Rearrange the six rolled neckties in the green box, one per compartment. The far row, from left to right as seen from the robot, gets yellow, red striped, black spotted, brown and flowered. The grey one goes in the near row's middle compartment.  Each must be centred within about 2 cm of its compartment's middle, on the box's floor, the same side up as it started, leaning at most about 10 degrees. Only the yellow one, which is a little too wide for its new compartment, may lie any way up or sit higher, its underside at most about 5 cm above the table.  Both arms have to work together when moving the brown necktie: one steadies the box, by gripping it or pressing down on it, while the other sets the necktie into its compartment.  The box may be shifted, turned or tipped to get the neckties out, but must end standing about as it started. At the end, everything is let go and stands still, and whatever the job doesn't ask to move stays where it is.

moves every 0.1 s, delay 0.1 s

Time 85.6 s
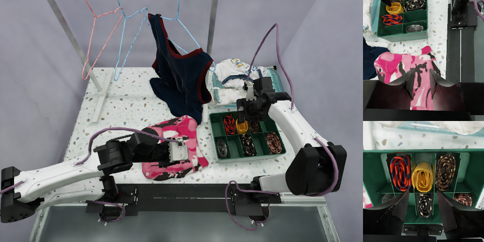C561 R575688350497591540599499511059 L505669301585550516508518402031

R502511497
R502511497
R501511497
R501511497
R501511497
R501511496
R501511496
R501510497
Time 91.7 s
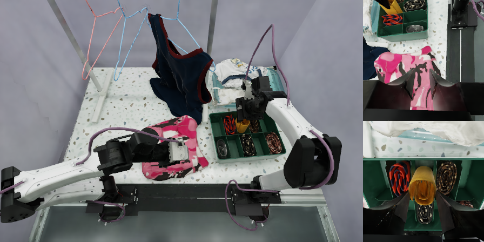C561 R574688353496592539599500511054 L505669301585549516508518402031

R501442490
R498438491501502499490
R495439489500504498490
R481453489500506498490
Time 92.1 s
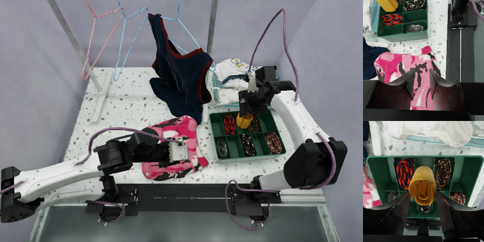C561 R574675354496591541599500510054 L505669301585549516508518402031

R468469488499507499490
R462485488498508500490
R462490492499510501490
R463488498502512501490
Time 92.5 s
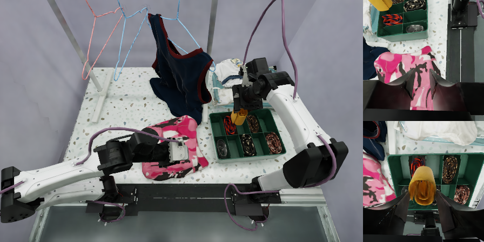C561 R562670352497592539600500508054 L505669301585549516508518402031

R464485501504512502490
R475485501505511501490
R481490501505510501490
R486493501505510500490
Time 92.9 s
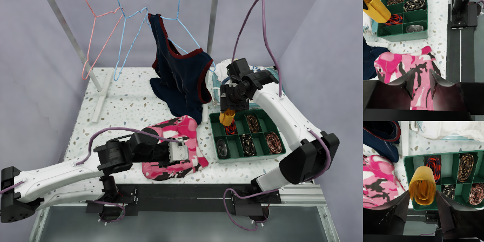C561 R551670352498592540600502501054 L505669301585549516508518402031

R485495502505508500490
R485496503504507500490
R489494505505506500490
R494495505505505500490
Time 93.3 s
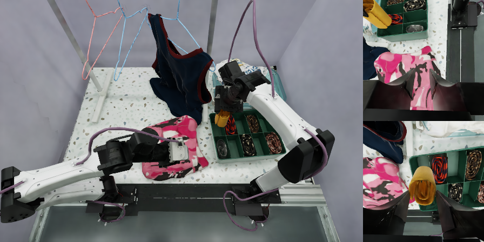C561 R546672351500592539600502497054 L505669301585549516508518402031

R497495505505504500490
R499497504505503500490
R500500503505503499490
R500503501504502499490
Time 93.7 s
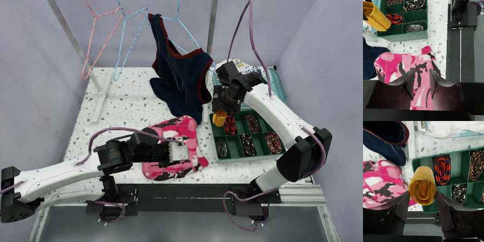C561 R545673353500591541600503494054 L505669301585549516508518402031

R500501501504502499490
R500497501504501499490
R501493502504501499490
R501492501504501499490
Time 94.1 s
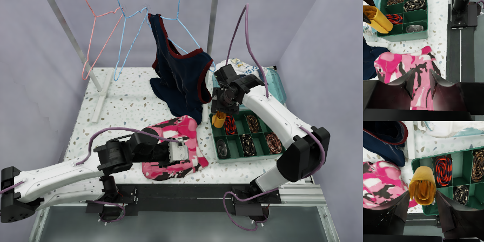C561 R545675353500591541600503494054 L505669301585549516508518402031

R502492500504501499490
R502492500504501499490
R502493500504501499490
R502493500503501499490
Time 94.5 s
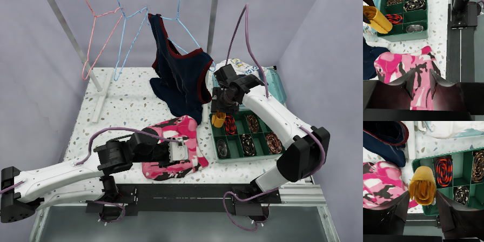C561 R545675353500591541600503494054 L505669301585549516508518402031

R502492500503501499490
R502492500503501499490
R502492500503501499490
R502492500503501499490
R502492500503501499490
R502492500503501499490
R501495500503501499490
R500498500503501499490
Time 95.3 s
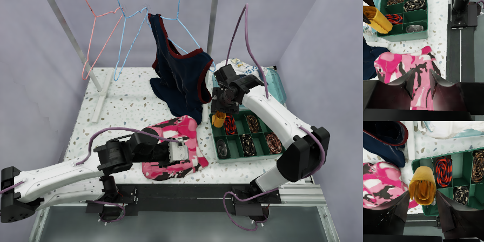C561 R545675353501591542600502494054 L505669301585549516508518402031

R500499500
R500502500
R500505500
R500504500
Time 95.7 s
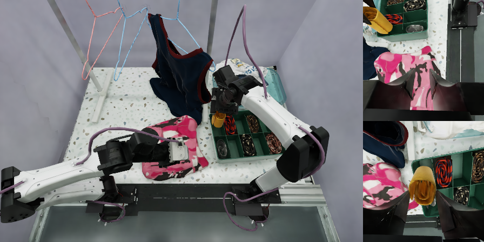C561 R545677353502591542600501493054 L505669301585549516508518402031

hold
R500498501
R500497501
R501497500
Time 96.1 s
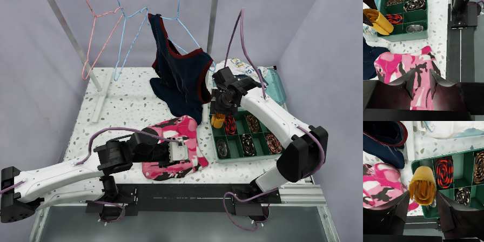C561 R544678353502591542600501493054 L505669301585549516508518402031

R501497500
R501497500
R501497500
R501497499
R501497499
R501497499
R501497500
R501497499
R501497499
R501501500500500500490
R501505500499500499490
R500510500498500498490
R500514501497500498490
R500517501496500497490
R500519500495500497490
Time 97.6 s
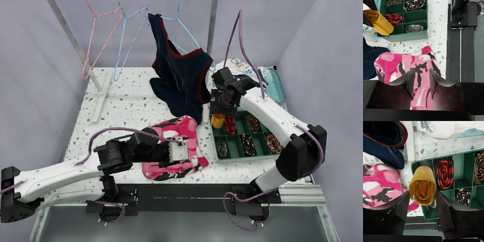C561 R544680353503591541600500493054 L505669301585549516508518402031

R501518499496500498490
R501517499
R501517499500500500490
R501517500
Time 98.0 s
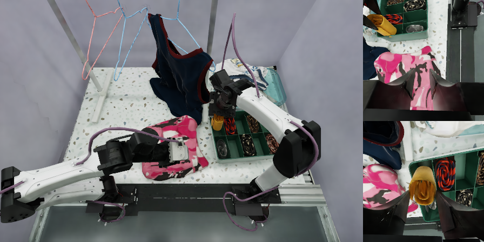C561 R544684353504592538600498493054 L505669301585549516508518402031

R500515501
R500510502
R499508503
R499509503
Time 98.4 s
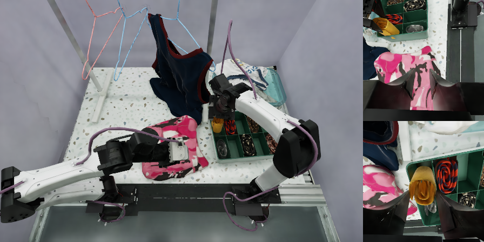C561 R545689353505592538600498493054 L505669301585549516508518402031

R499509503
R499508503
R499508502
R499507502
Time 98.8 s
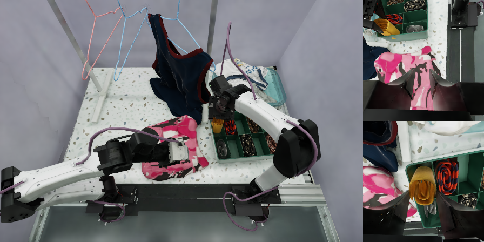C561 R545690353505592538600498493054 L505669301585549516508518402031

R499507502
R499506502
R499506502
R499506502
R499506502
R499506502
R499506502
R498505501
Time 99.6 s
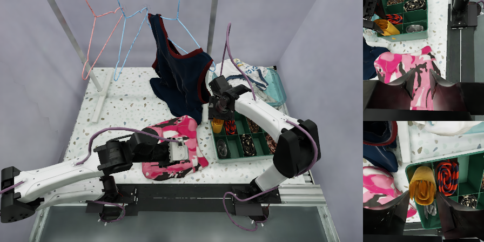C561 R545690353505592539600498494054 L505669301585549516508518402031

R498505501
R498505501
R499504501
R499504501
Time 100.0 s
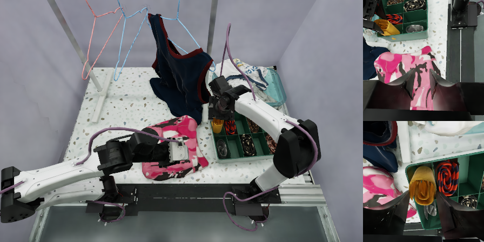C561 R545691353505592539600498494054 L505669301585549516508518402031

R499504501
R498504501
R498504501
R498504501
R498504501
R498503501
R498503501
R499503501
R499503501
R498503501
R498502500500501501514
R498502501500501501511
R499501501500501501510
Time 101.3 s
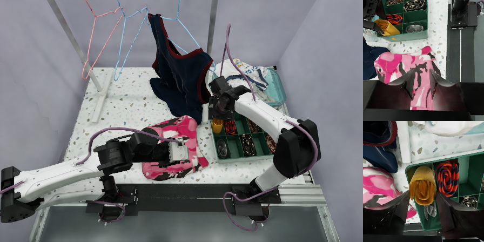C561 R545691353504592540600498493064 L505669301585549516508518402031

R499499499
R500498498
R501498497
R501499496
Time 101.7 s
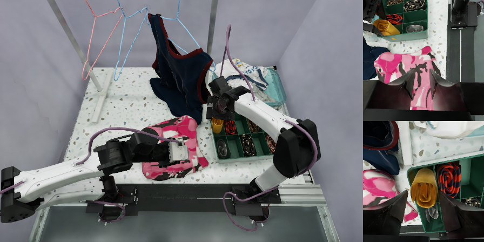C561 R544691354504591541600499492065 L505669301585549516508518402031

R501498496
R501499496
R501499496
R501499496
R501499496
R501499496
R501499496
R501499496
R501499497
R501498498
R500498499
R499497500
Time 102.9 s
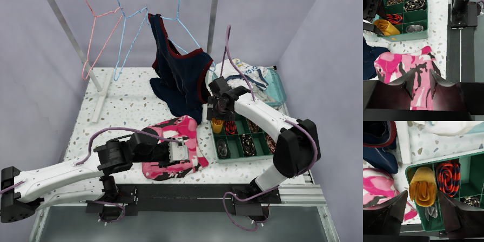C561 R545692353505592539600498492065 L505669301585549516508518402031

R499497501
R499497501
R499489501
R499481501
R503466499
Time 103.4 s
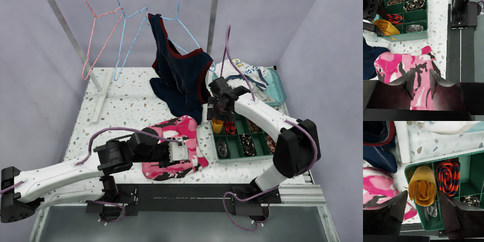C561 R545690353505592538600498493065 L505669301585549516508518402031

R506453497500499501500
R520461489498496501480
R533471481496494500480
R541483477495493499485
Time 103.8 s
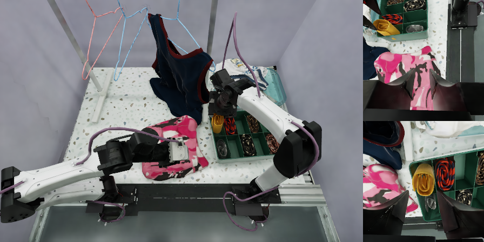C561 R549680352503593537600499494046 L505669301585549516508518402031

R544493474495492499500
R542503472494490499500
R542508472493489499500
R541509474494488500500
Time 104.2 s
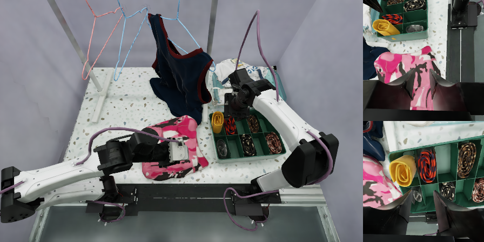C561 R561680346503595532600498497045 L505669301585549516508518402031

R539509477495488500500
R535510478496488501500
R522506485498490501500
R513510489499491501500
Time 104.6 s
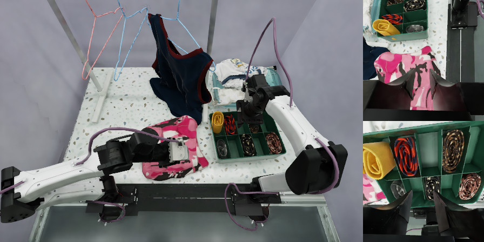C561 R573684340501597526600499502045 L505669301585549516508518402031

R507513493501492501500
R507516494501493501500
R507513498502495501500
R506507503504496500500
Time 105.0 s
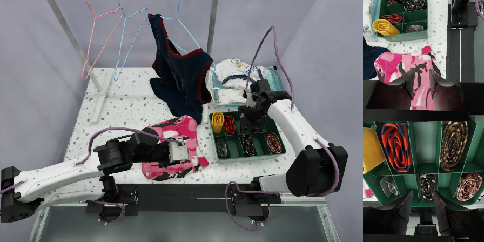C561 R575689337499598522600499508045 L505669301585549516508518402031

R503505504505497500500
R502506504505497500500
R501507503504498501500
R501507504504498501500
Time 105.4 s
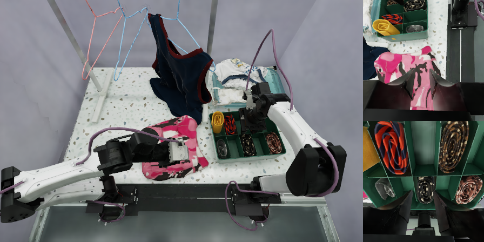C561 R576692337499598522600499509045 L505669301585549516508518402031

R501507504504498501500
R501505504504498501500
R501503503504498501500
R501500503503499500500
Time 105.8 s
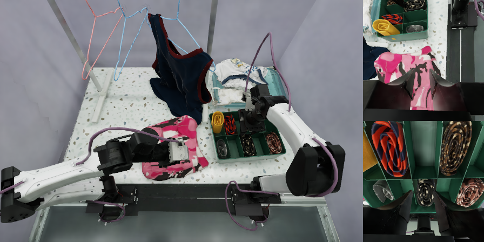C561 R576694337499597523600499509045 L505669301585549516508518402031

R502499503503499500500
R502499502503499500500
R501499502503499501500
R501499502503499501500
R501499502503499501500
R501499502
R502499502
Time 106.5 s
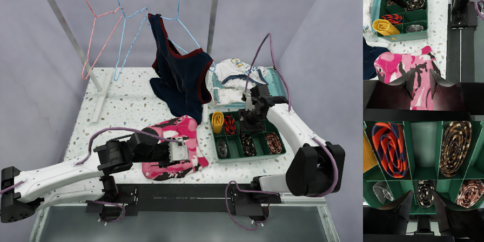C561 R576694337499597524600499509045 L505669301585549516508518402031

R501499501
R501498501
R500498501
R500498501
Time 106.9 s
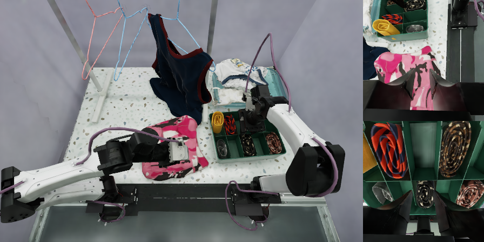C561 R576694337499597524600499509045 L505669301585549516508518402031

R500498501
R501501501
R501504501
R501507500
R501508501
R501509502
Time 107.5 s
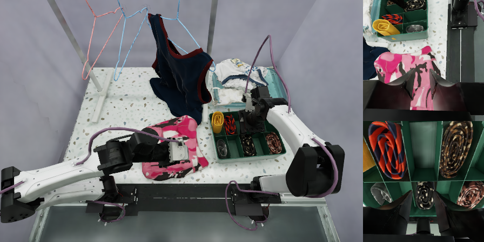C561 R576697337498597524600499510045 L505669301585549516508518402031

R501508503
R501509502
R501509502
R501508501
